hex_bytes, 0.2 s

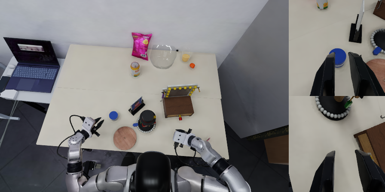R 183 835 148, -48 76 45, 30 -34 89, 27. L -228 826 218, 53 42 74, 81 0 -58, 17. Camera 1001, 1 92 40, 100 -1 0

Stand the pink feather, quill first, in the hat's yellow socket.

6DC7CA7CA8D373E69CAE3800800800800800800C5A
